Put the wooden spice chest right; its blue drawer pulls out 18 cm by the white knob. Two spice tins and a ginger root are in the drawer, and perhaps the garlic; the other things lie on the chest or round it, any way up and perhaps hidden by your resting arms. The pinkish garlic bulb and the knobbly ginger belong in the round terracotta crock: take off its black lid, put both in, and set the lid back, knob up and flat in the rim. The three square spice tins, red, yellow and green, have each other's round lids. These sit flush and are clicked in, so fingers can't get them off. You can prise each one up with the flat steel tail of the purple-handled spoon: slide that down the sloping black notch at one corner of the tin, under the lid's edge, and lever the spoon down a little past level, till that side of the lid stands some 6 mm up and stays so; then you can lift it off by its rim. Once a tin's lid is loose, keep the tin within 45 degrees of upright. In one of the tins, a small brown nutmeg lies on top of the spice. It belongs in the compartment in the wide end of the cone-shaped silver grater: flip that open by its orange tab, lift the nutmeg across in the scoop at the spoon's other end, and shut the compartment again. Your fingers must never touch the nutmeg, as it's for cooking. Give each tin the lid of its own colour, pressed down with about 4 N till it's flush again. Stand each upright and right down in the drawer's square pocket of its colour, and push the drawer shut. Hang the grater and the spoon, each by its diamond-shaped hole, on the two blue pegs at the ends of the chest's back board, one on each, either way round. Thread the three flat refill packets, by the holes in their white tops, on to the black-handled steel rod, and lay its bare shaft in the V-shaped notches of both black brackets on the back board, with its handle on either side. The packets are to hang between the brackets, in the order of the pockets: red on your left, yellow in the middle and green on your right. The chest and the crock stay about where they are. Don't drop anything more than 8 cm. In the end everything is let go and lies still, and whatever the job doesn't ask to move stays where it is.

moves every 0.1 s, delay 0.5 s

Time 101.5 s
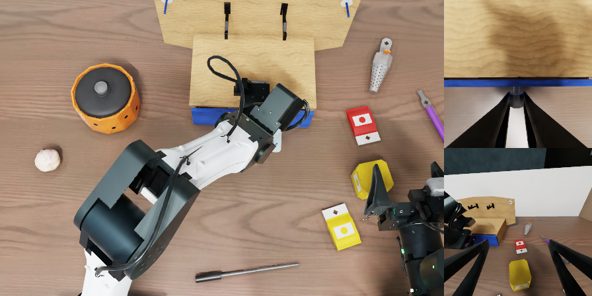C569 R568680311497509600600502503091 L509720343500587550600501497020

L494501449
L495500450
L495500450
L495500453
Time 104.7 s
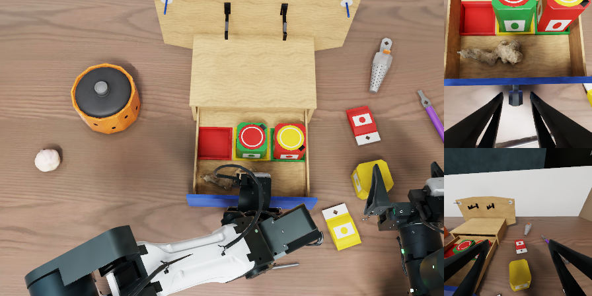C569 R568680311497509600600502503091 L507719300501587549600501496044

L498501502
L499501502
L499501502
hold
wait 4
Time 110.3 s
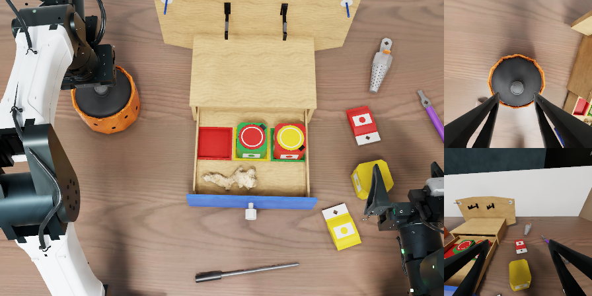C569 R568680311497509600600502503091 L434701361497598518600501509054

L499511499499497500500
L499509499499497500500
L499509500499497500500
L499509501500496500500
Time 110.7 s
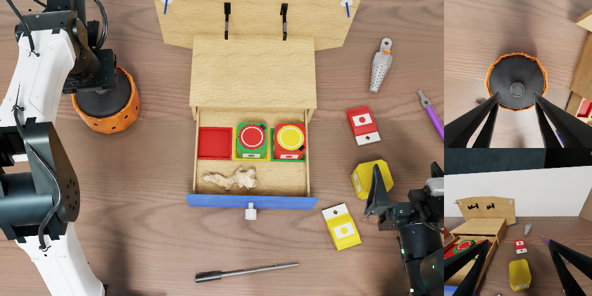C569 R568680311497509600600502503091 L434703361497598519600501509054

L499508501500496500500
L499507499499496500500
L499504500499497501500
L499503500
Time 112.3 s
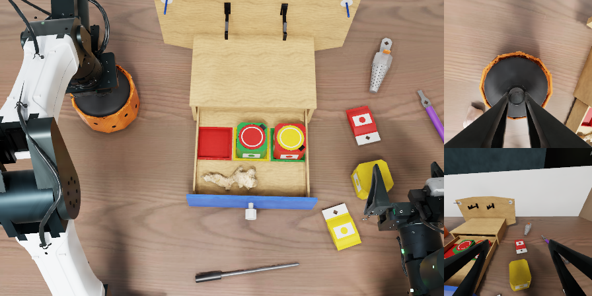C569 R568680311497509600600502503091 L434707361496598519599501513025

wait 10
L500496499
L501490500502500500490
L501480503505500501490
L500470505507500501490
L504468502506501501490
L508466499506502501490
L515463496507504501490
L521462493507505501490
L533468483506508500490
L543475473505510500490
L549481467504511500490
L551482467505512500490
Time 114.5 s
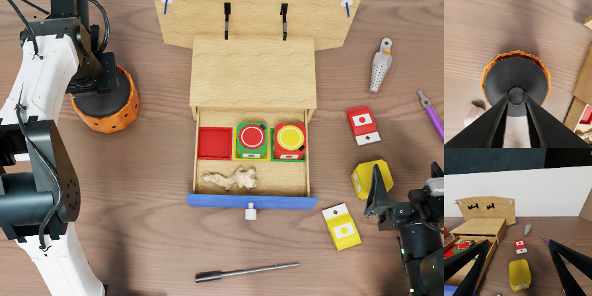C569 R568680311497509600600502503091 L435704360496598520599501512025

L541495472503511499490
L532507477502510499490
L518518487501508499490
L512522494501508499490
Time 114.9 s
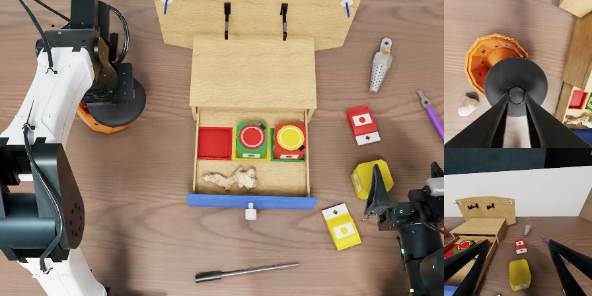C569 R568680311497509600600502503091 L447702350498598519600501502025

L506523502503507499490
L503529503501508500490
L503529500499507500490
L503524500500506500490
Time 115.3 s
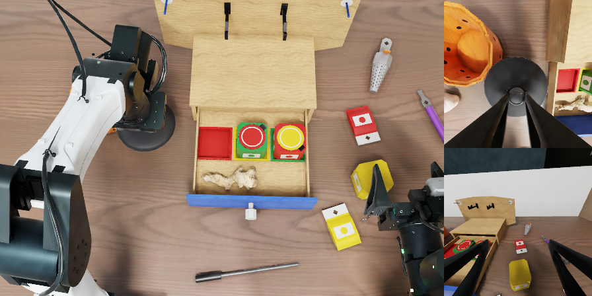C569 R568680311497509600600502503091 L458708340500598517600502491025

L503510503501504499490
L503500504501504499490
L503495505502504499490
L504494506502503499490
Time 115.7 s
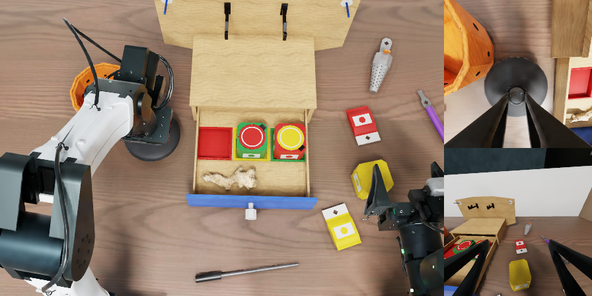C569 R568680311497509600600502503091 L458719340500598518599502488025

L504494505502503498490
L503494506502503498490
L504494505502503498490
L504494505502502499490
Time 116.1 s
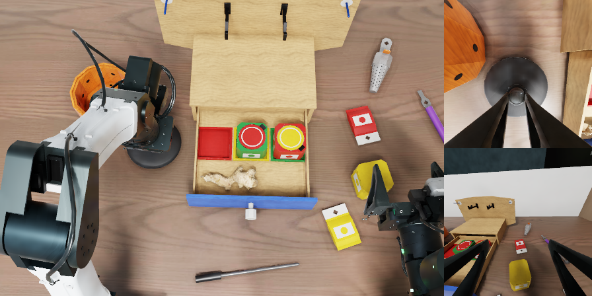C569 R568680311497509600600502503091 L458723339500598518599502486025

L503494505
L502494505
L502494505
L501494505
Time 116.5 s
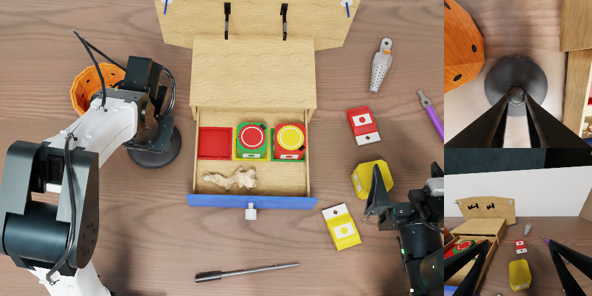C569 R568680311497509600600502503091 L459723339501598518599502484025

L501495505
L501496503
L501497502
L500498501
L500498501
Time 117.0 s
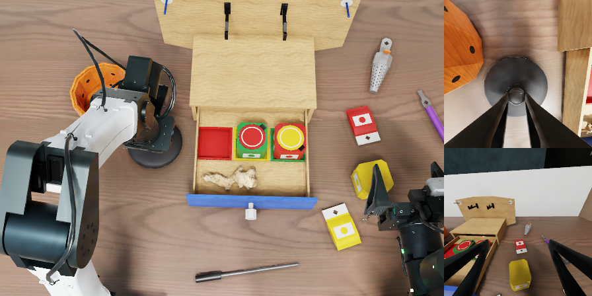C569 R568680311497509600600502503091 L459722340501598518599502484025

hold
L500501500
L500504500
L500506500
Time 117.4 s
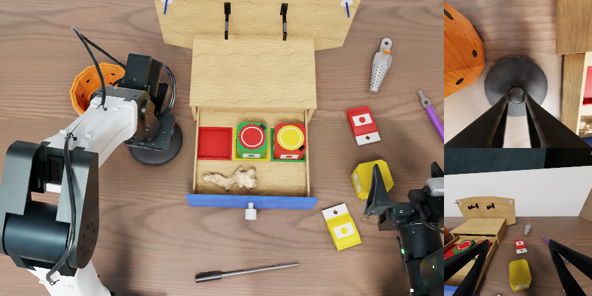C569 R568680311497509600600502503091 L459722341501598519599502484025

L500509499
L499509497
L499510495
L499510493
L499510493
L499510493
L499510493
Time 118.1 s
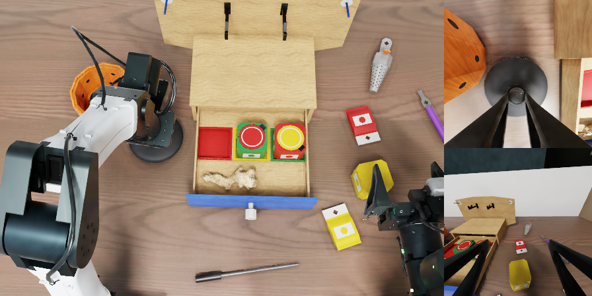C569 R568680311497509600600502503091 L459721342502598522599502484025

L499510492497500500490
L499510492497500500490
L499509493497500500490
L499506496
L499503498
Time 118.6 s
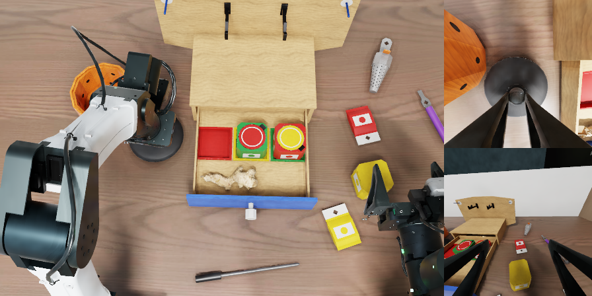C569 R568680311497509600600502503091 L460721343502597522599502484025

L500501499
L499501499500500500530
L499501499500500500530
L499500500500500500524
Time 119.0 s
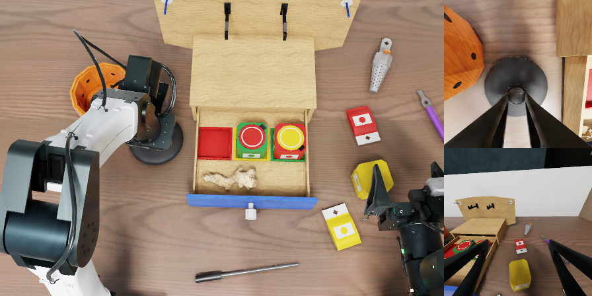C569 R568680311497509600600502503091 L459723341502598520599501484025

hold
hold
hold
hold
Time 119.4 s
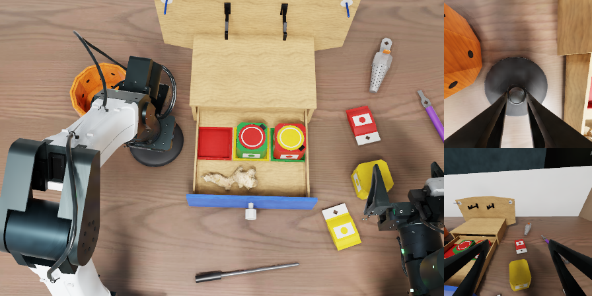C569 R568680311497509600600502503091 L459724341502598520599501484053

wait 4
L501491506502500500500
L502483511505500499500
L502474511505500499500
L502464510505500499500
L503459506504501499500
L504457503504502499500
L513464500506511498500
L522470500509520497500
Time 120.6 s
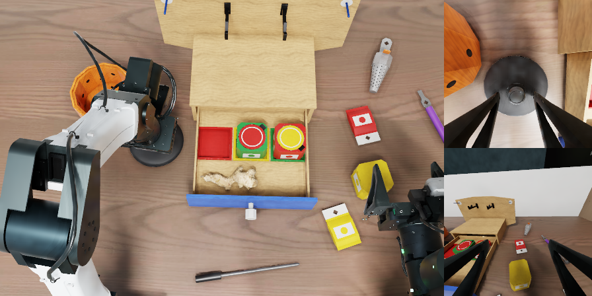C569 R568680311497509600600502503091 L459724340502598518599501483054

L533476493509531497500
L539483483507538497500
L541490474505542497486
L540493472504544496486
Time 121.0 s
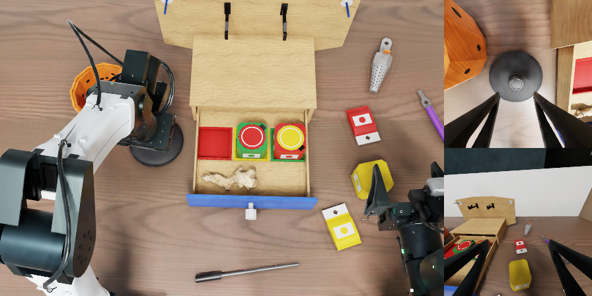C569 R568680311497509600600502503091 L459716338502599516598501481054

L540492473504545496493
L541490474505545495500
L542490476505545495500
L542491478505544495500
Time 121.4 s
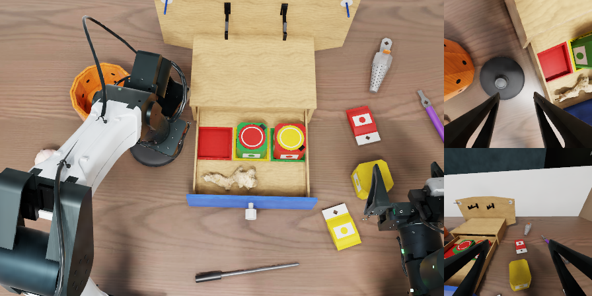C569 R568680311497509600600502503091 L470712334511597519586500450048

L538494478505541495500
L534495478504538495500
L528497480503532496500
L524499481502527497500
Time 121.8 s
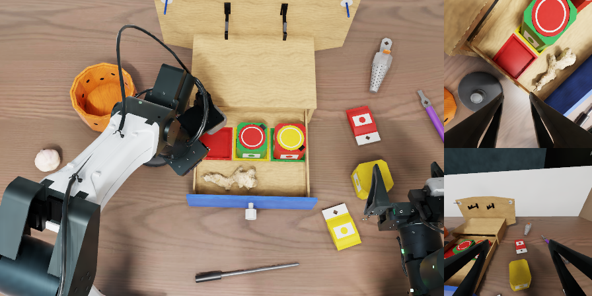C569 R568680311497509600600502503091 L482712327522597513556498417041

L516499488501518498500
L510499493500510498500
L505498497500505498500
L505497499500503498500
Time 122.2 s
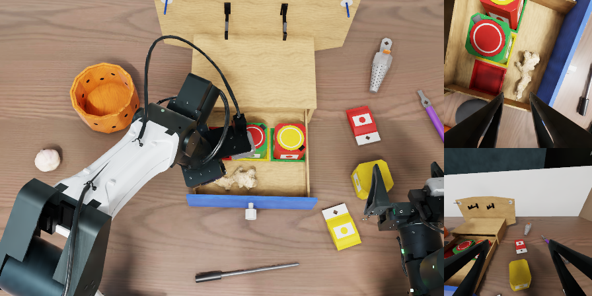C569 R568680311497509600600502503091 L493711320530595506520500402041

L505497499
L504497499
L504498499
L503498500
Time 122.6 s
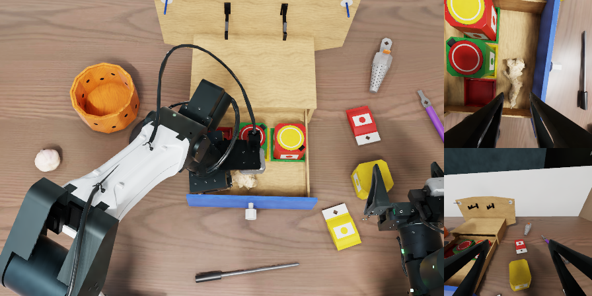C569 R568680311497509600600502503091 L496712317531595503507501400041

L502498500
L502498501
L501498501
L501498502
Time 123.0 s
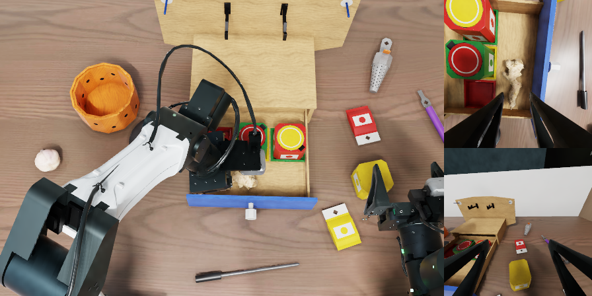C569 R568680311497509600600502503091 L496712317532595502505501400041

L501498502
L501499502
hold
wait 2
L500503500
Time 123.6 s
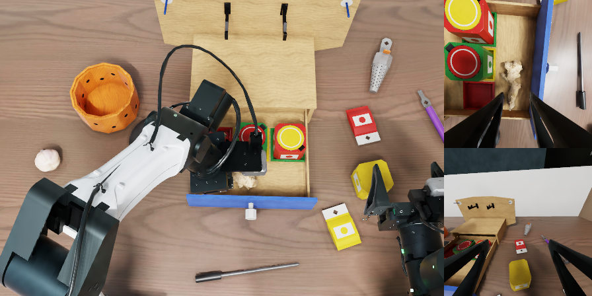C569 R568680311497509600600502503091 L497711317533594502504500400041

L500506499
L499507499
L499507498
L497506496
L497506495
L497506495
L497506495
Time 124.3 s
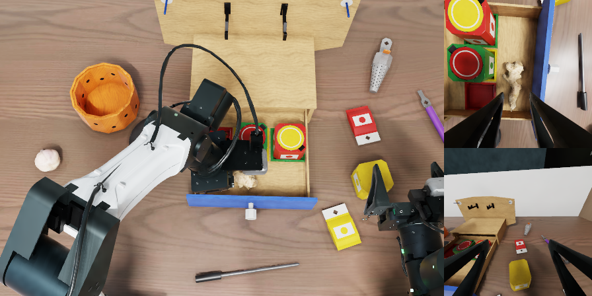C569 R568680311497509600600502503091 L497711318533594503504501400041

L497506495
L497505495
L498503497
L499502498
hold
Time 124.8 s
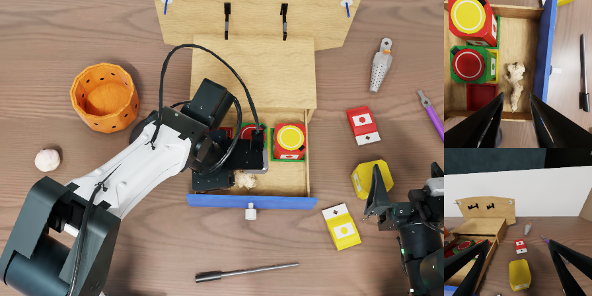C569 R568680311497509600600502503091 L498712318534594503504502400041

L499506498
L499511497499500500500
L499516496
L499517497
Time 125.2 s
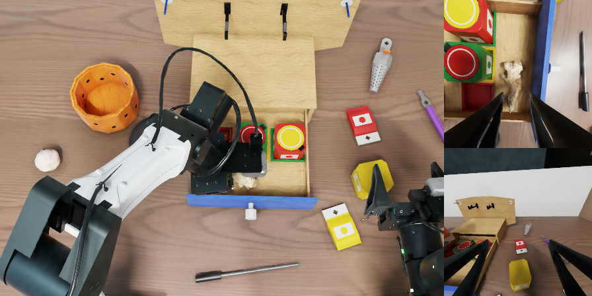C569 R568680311497509600600502503091 L497713317533594502504500400041

L500514497
L499512496
L499513496
L498513495
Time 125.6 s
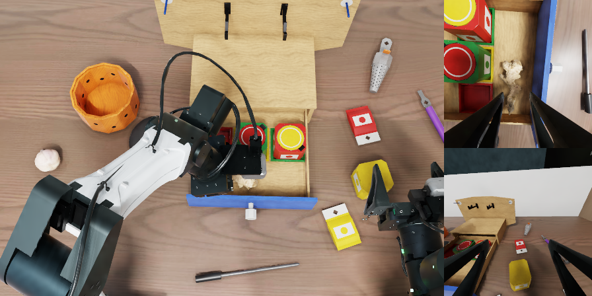C569 R568680311497509600600502503091 L497715316533594502504501400041

L498511494497500501500
L498511495
L499512496
L499513497498500501500
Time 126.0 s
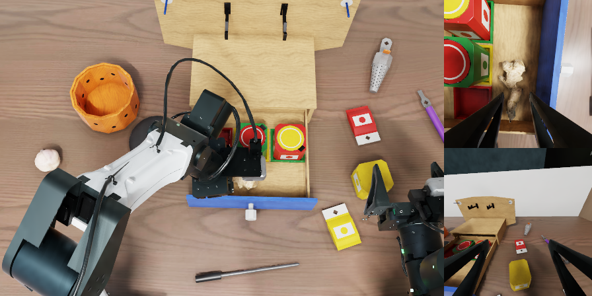C569 R568680311497509600600502503091 L497719317534594504504502400041

L499509496
L498506495
L498506495
L498505495
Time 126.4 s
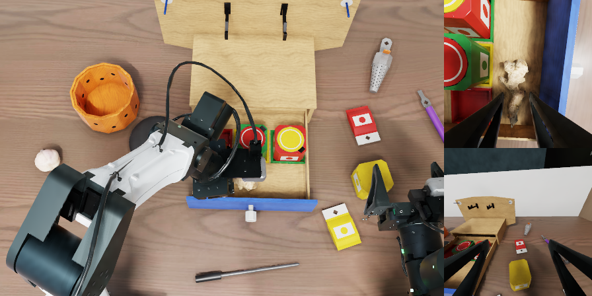C569 R568680311497509600600502503091 L497721318534594503504502400041

L498506495
L498505495
L498505495
L498505495
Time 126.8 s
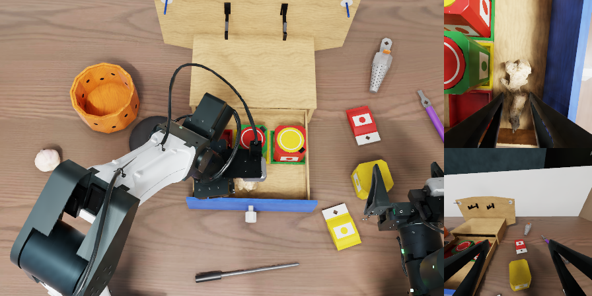C569 R568680311497509600600502503091 L498722318534594504504503400041

L498505495
L498505495
L499504496
L499503496
L499503496
L499503496
L499503496
L499503496
L499503496
L499503496
L499503496
L499503496
L499504496
L498506495
L498506495
L498505495
L498505494
L498505495
L498505494
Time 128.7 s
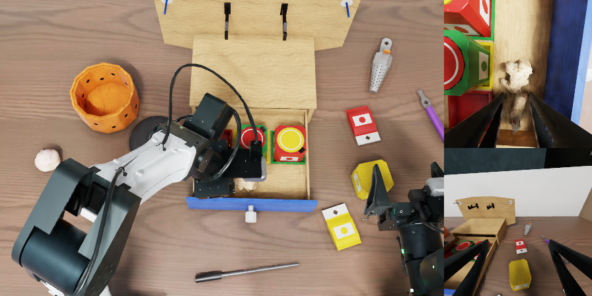C569 R568680311497509600600502503091 L498723318534594504504503400040

L498504494
L498504494
L498504494
L498504494
L498504494
L498504494
L498504494
L498504494
L498504494498500500494
L498504494498500500494
L498503495498500500488
L498503496498500501488
L498503498499500501488
L498503499499500501488
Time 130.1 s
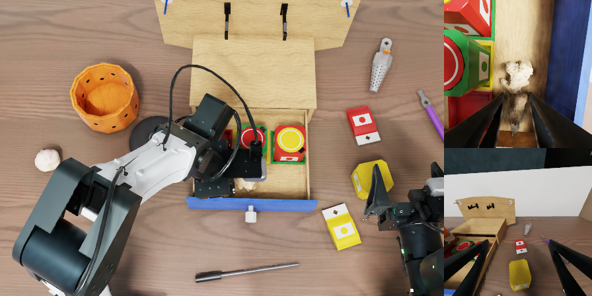C569 R568680311497509600600502503091 L498723318534594504504503400037

L498503499499500501494
L498503499500500501494
L498503499500500501494
L498503499499500501504
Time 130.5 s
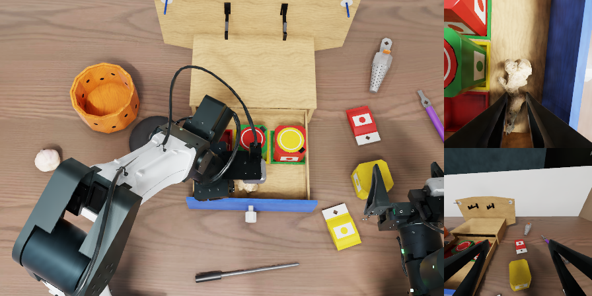C569 R568680311497509600600502503091 L498723317534594503504501400029

L498503498
L498503499
L498503499
L498503499
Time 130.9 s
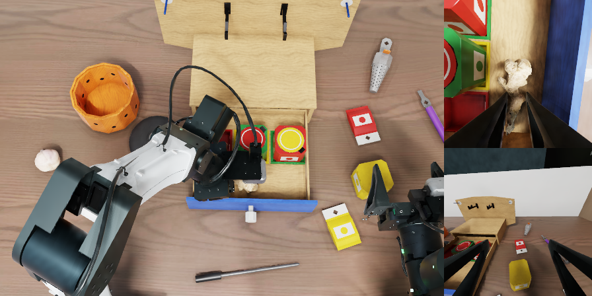C569 R568680311497509600600502503091 L498723317534594503504501400029

L498503499
L498503499
L498503499
L498503499
L498503499
L498503499
L498503499
L501496504501500500500
L503488508503500499500
L502480508504500499500
L502472508504500500500
L503462509505499499500
L504454510506499498500
L506452510506499497500
L507454511506500496500
L508457513507500496500
L508458514508500495500
L510463516509500495500
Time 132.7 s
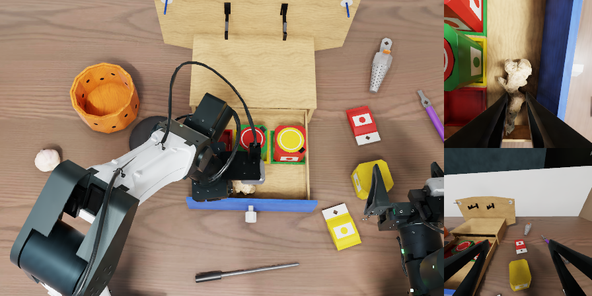C569 R568680311497509600600502503091 L496720315531595499504497400029

L510467517509500494500
L511470518510500494500
L510471519510500494500
L510471519510500494500
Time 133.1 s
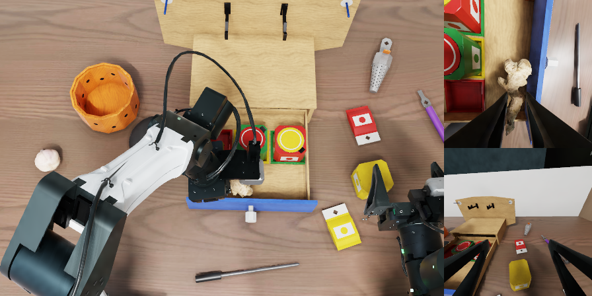C569 R568680311497509600600502503091 L494715312528596495504493400029

L510471519510500494500
L509475516509500494500
L505484510505500496500
L502494505
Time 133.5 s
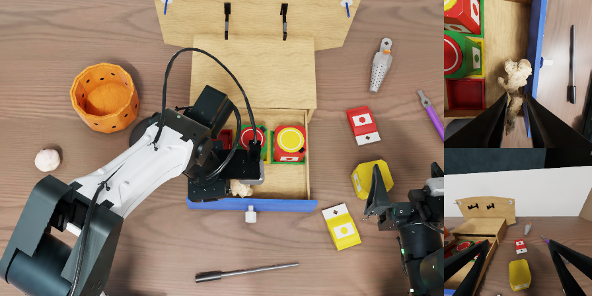C569 R568680311497509600600502503091 L495714312528596494504493400029

L500499503
L499500502
hold
L487499509499498504500
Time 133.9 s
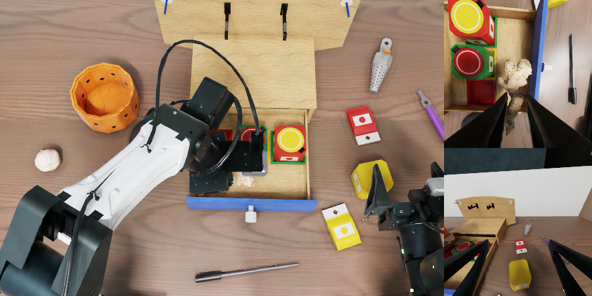C569 R568680311497509600600502503091 L497707315532595501504499400029

L475499516498497507500
L461492526499498511500
L451489531499500515500
L444489536500502518500
L441492540502503519500
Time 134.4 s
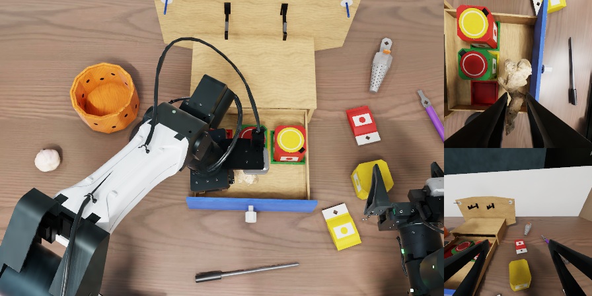C569 R568680311497509600600502503091 L497705316533595501504500400029

L436501540501503520500
L432507539500504521500
L431510538499504522500
L430511537498504522500
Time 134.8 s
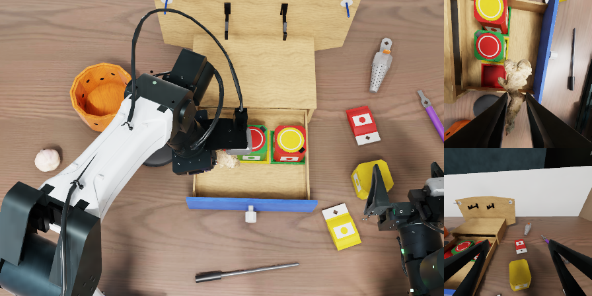C569 R568680311497509600600502503091 L487699323525597499508497400029

L430512536498504522500
L429513536497504522500
L432515533496503522500
L435516531497503522500
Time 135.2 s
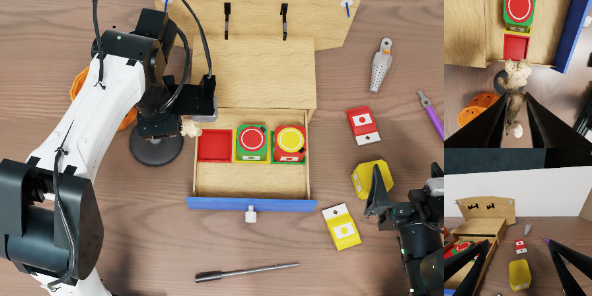C569 R568680311497509600600502503091 L469696337510600502509501400029

L448512524497504519500
L460506518498504516500
L474504509498503512500
L482506502497502509500
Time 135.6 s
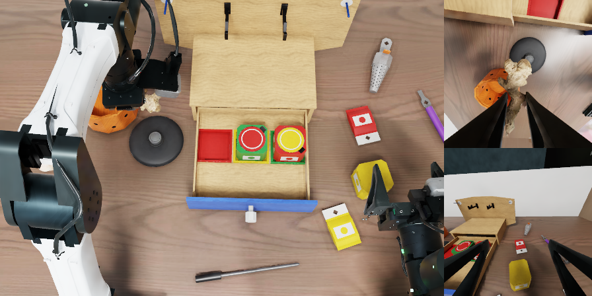C569 R568680311497509600600502503091 L447697353490599503508504400029

L486510498495501506500
L488511497495500505500
L489511497495500505500
L489511497495500505500
